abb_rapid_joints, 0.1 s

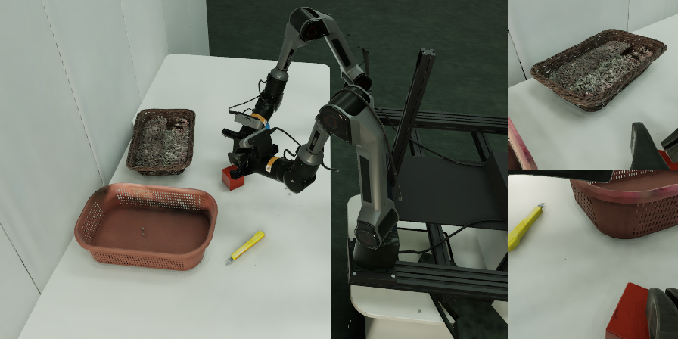R joints 25 124 -49 -48 -51 13, 357 -4 83, 39 82 -41, 90 -43 0, 4. L joints -33 106 -27 5 -60 2, 342 59 164, 75 -60 -27, -63 -78 -4, 30. Camera 215 966 968, 6 -73 -69, -100 -9 1
T_ROB_R: MoveAbsJ [24.8,123.7,-48.5,-47.8,-51.1,13.2], vmax, fine, tool0;
T_ROB_R: g_MoveTo 3.5;
T_ROB_L: MoveAbsJ [-33.5,106.4,-27.0,5.1,-60.0,1.8], vmax, fine, tool0;
T_ROB_L: g_MoveTo 29.7;

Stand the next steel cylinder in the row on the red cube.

T_ROB_R: MoveAbsJ [22.9,127.9,-51.6,-51.5,-58.0,13.2], vmax, fine, tool0;
T_ROB_R: g_MoveTo 0.9;
T_ROB_L: MoveAbsJ [-39.5,110.8,-27.2,-2.2,-59.5,2.0], vmax, fine, tool0;
T_ROB_L: g_MoveTo 30.4;
